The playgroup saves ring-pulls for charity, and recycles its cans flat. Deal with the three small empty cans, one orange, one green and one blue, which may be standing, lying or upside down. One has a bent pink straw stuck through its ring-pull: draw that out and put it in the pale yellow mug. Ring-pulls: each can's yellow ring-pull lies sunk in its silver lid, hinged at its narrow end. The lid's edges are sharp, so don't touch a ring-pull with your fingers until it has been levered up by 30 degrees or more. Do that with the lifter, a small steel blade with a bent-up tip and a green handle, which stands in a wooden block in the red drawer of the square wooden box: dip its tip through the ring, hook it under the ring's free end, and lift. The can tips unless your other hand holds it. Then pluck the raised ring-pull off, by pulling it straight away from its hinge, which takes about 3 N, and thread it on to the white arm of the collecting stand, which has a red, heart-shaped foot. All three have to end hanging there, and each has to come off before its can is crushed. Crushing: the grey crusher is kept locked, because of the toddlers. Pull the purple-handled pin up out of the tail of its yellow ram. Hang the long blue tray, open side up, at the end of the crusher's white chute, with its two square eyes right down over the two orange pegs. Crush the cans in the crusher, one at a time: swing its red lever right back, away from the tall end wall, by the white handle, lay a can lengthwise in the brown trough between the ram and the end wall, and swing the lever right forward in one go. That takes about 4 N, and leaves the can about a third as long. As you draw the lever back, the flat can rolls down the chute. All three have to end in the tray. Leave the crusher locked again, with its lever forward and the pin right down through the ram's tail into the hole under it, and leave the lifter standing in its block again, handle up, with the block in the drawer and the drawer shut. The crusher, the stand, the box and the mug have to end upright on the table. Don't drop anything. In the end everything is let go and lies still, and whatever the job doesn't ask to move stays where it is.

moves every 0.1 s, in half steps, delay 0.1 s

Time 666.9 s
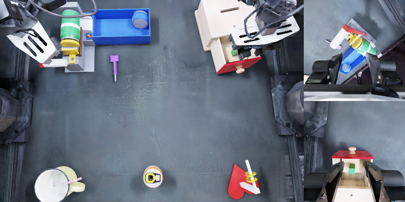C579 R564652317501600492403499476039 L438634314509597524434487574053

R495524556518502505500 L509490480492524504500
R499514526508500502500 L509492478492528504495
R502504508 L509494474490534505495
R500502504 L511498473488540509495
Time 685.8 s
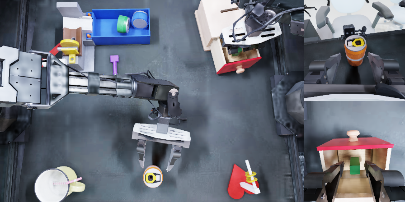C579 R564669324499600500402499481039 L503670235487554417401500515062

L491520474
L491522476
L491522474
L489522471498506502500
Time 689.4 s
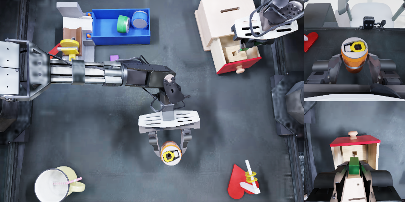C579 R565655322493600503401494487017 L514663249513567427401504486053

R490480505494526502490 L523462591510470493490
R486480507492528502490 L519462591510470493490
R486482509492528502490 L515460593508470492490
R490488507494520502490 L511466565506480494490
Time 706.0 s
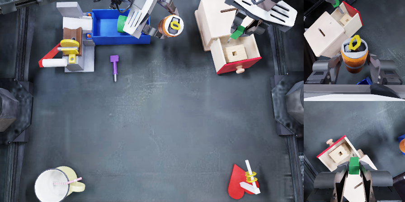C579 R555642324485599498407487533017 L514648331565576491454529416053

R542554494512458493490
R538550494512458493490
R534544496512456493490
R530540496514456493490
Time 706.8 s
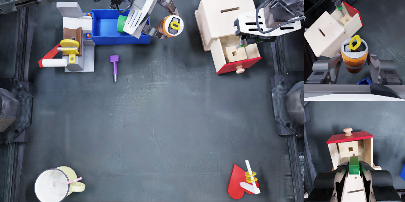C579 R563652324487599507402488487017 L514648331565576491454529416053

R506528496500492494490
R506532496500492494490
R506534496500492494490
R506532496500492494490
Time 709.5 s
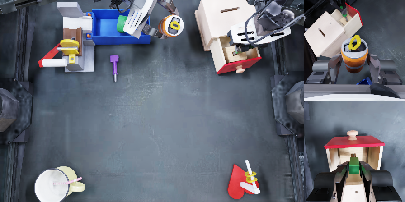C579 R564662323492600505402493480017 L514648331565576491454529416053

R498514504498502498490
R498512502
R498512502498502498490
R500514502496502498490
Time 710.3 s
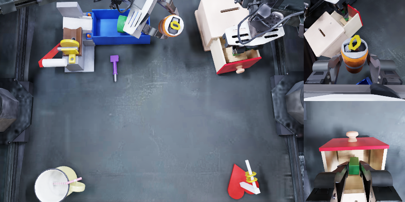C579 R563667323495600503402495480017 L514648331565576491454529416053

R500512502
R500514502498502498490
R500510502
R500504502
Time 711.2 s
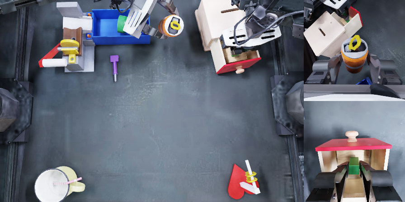C579 R563669324496600501402497480017 L514648331565576491454529416053

R500500500500500500521 L515504479476498501490
R500500500500500500516 L532506460468496500490
L547516444466496502490
L549520438468498502490
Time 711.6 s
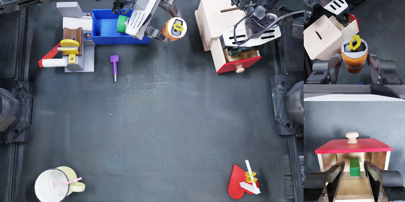C579 R563670324496600501402497480036 L518647325565573481457516411053

L551520434468498502490
L553518437468496502490
L553518441468494502490
L547518446464496500490
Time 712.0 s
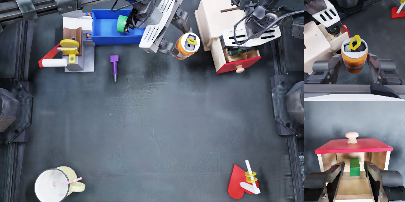C579 R563670324496600501402497480036 L526648314565569470459499409053

L538516452462496500490
R500486500 L523514475474496503490
R500472500 L512512491486496501490
R500452500 L508512500494498502490
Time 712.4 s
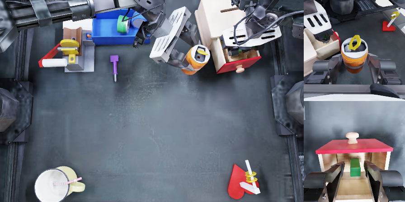C579 R563669323497600501402497480036 L530649307566564461460486410053

R496436504 L506512502
R494422504502504504500 L504512502
R492412502500506504500 L504512502
R492434502500506504500 L502508502
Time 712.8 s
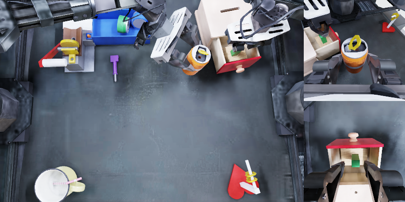C579 R564659323497600501402497480036 L531649307566564460460485410053

R484434499500510504500 L502506500
R478426497500514506500
R474418495500514508500
R467420488498514508507
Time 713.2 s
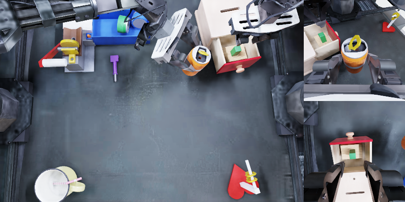C579 R561646322495600500401496487036 L531650307566564460460484410053

R457422484498516508507
R453424482498514508500
R445432479498514508500
R441440477496516506500
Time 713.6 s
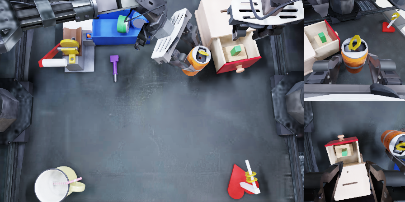C579 R555635319492600499400492496043 L531650307566564460460484410053

R439444475496518506500
R435458473496518508500
R439472475498518508500
R447480479498516506500
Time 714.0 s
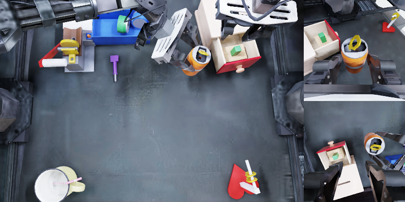C579 R544627314489599497401489509043 L531650307566564460460484410053

R455482484498512506500
R466486490498510506500
R474496493498510506500
R476502495498510506500
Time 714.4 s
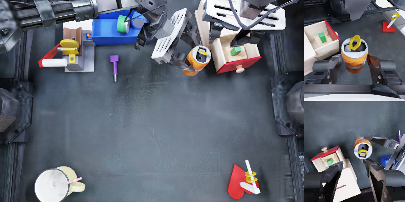C579 R538626311486599497402487515043 L531650307566564460460484410053

R478504497500510506500
R482506495500510504500
R484508493498508504500
R486510493498508502500
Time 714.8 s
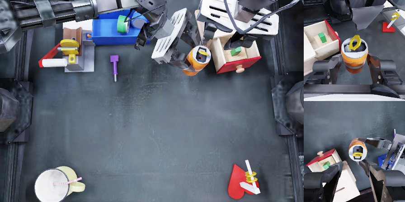C579 R535627310483599497403484520043 L531650307566564460460484410053

R486512495498508502500
R492508496498506500500
R496504498
hold
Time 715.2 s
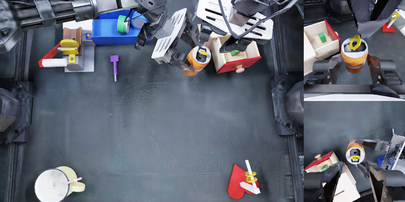C579 R533628309482598497404484524043 L531650307566564460460484410053

hold
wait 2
R496508500504502500500
R494514498508502500500
R492522498508502500500
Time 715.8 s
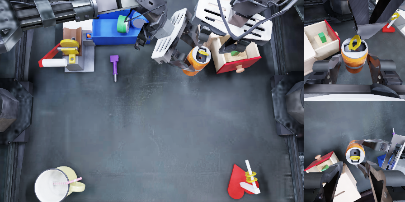C579 R533630309483598499405483525043 L531650307566564460460484410053

R494526500
R496518504
R498518504
R498518504
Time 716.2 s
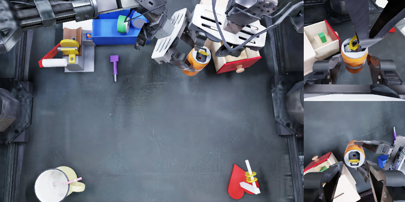C579 R532633309482598500405483525043 L531650307566564460460484410053

R498520502
R498516502
R498514502
R498516502
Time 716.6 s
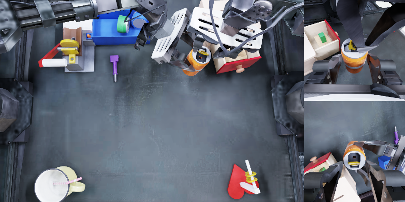C579 R532636309482598501405483525043 L531650307566564460460484410053

R498518502
R498512502
R500506502
hold
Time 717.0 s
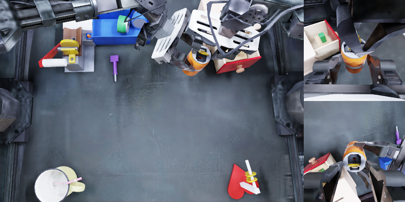C579 R531638309482598501405483525043 L531650307566564460460484410053

hold
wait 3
R500500500500500498460
R500500498500500500460
R500500500500500500470
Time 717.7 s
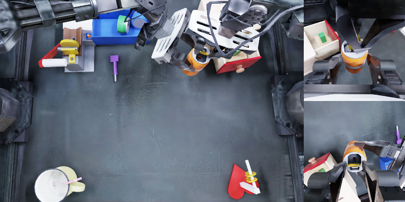C579 R531638309483598501405483525024 L531650307566564460460484410053

R498498500500500500477
R498498500500500500477
R498498500500500500477
R498494496
R498490492
R499484488
R499476486
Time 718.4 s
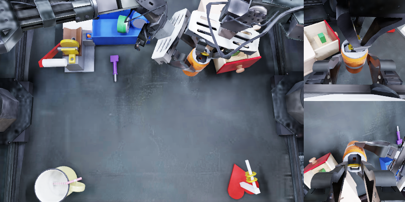C579 R532638309483599501405484525024 L531650307566564460460484410053

R497470482 L498502504
R495462478 L496502506
R495454472 L496504508
R495452474 L498502506
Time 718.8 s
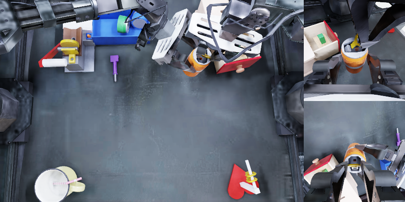C579 R532635306485599501404485525024 L531649307566564460460484410053

R497464486
R498476496
R498484502
R498486504 L498502496
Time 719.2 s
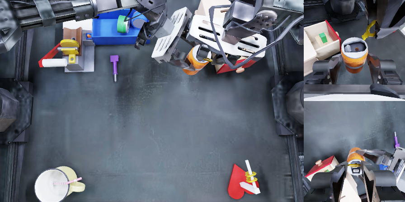C579 R532631303485599500404485524024 L531650308566564460461484409053

R498486502
R498486502
R500492502
R500496502
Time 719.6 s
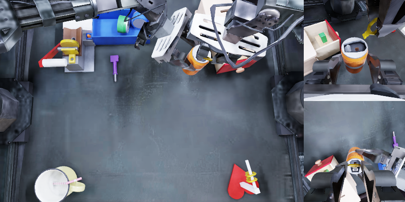C579 R531630303483599501404484525024 L531650308566564460461484410053

hold
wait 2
R497502484496492502490 L498500498508506504490
R492506468490486503490 L494500500514512507490
R495516442486478503490 L486494505521518511490
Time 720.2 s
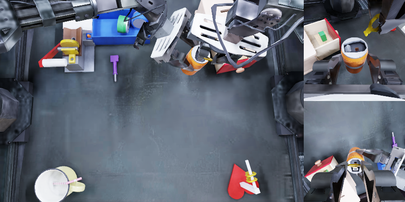C579 R531630301482598498404483523024 L530651308563567460459486410053

R502526422482472501490 L480494507527520513490
R508528428484476499490 L482496507523516511490
R517532431486476495490 L473490511524516509490
R524536427486476495490 L467484512526518509490
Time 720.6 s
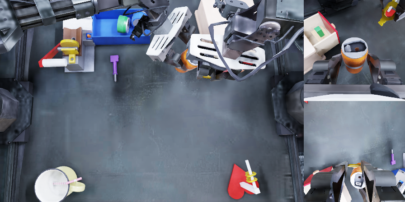C579 R531633290482598487402483511024 L525653309552577463450492414053

R528538425486476493490 L463476516526518507490
R534540426486476493490 L457468520526518505490
R540542426486476491490 L449470521528520507490
R542542428486476491490 L443476523528518509490
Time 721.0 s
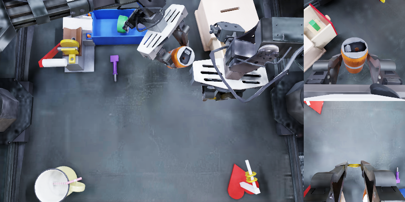C579 R535637279486597479401486500024 L519652310544584468443498418053

R546542430487476489490 L435480527526518509490
R551542432485476489490 L428482530526518509490
R553542435485478489490 L426482534526516509490
R557544439485480489490 L422482536527516511490
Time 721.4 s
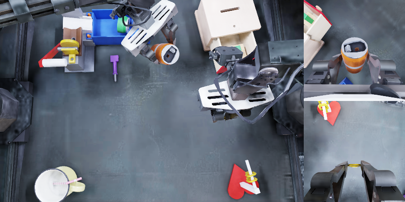C579 R542643268494595470401490487024 L508651313535590475433505426053

R561544439487480487490 L416484536527518511490
R561544443487482487490 L418484534527518511490
R559544445485484485490 L416484536525516511490
R557544449485486485490 L414488536525516511490
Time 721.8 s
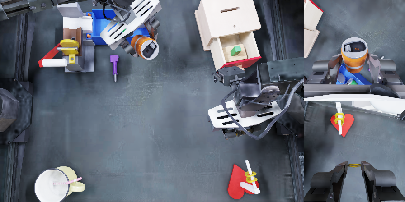C579 R552650257504592462403494476024 L493649317525596486424510436053

R553542451485486485490 L414488536525516511490
R542536456489490487490 L414488538527518513490
R534530460493494490490 L414490538527518513490
R530526463496496492490 L414490536527516513490
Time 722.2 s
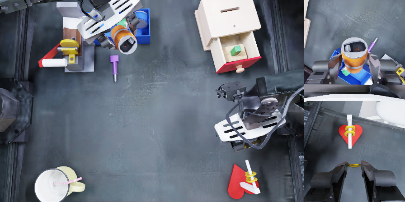C579 R558655250510589456404497471024 L478648322517598497417513446053

R523520477496498494490 L414490536527518513490
R517516489498500494490 L414490536527518513490
R512512495498500494490 L420494536525516513490
R512512497500500494490 L420494536527518515490
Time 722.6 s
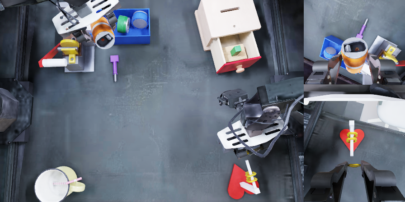C579 R559656248511589455405497470024 L464646326510599510411514456053

R512512497500500494490 L418494538531520518490
R512512497 L434494531525518513490
R510510499 L434494531527520515490
R506506498 L434496533529520517490
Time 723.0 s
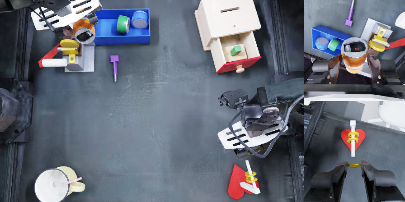C579 R560657247512589455405498470024 L452646330505597523406512468053

R504502498 L447496527525516515490
L455498526525518515490
L459498524527520515490
L465498520523520515490
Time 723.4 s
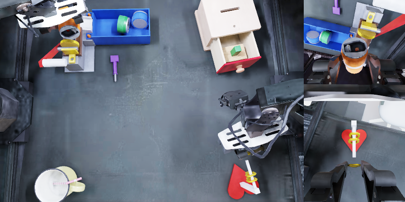C579 R561657247513589455405499470024 L444645333501594535403509477053

L475500515525522517490
L479504515529524517490
L489504511521518513490
L496508510514510509490
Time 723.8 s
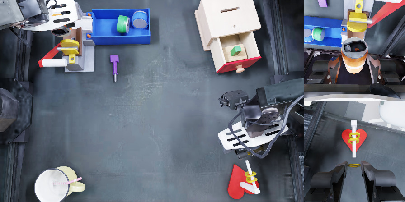C579 R561657247513589455405499470024 L439645334498588547401504489053

L498514510508506506490
L500518508508506506490
L502518508506506506490
L502518508506506506490
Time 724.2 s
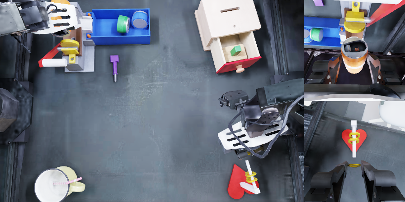C579 R561657247513589455405499470024 L439647335498586551400503492053

L502516508504504506490
L500512508504504506490
L500510506502504506490
L502510506502502506490
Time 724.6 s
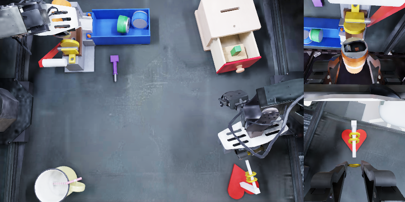C579 R561657247513589455405499470024 L439648335499586552400503492053

L502508506502502506490
L502508506504504506490
L502504506
L502504504
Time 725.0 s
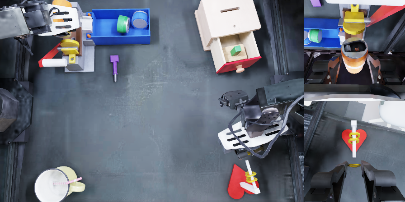C579 R561657247513589455405499470024 L439649336498585553400501493053

L500502502
hold
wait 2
R500500496 L500502500
R500500492 L500504504
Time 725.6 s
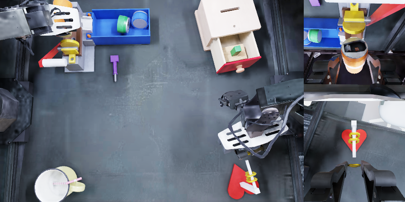C579 R561657247513589455405499470024 L439649336497585553400501494053

R505500486 L502504504
R505502482 L500502504502498500490
R509504474 L500504502500498502490
R510504468 L498510502
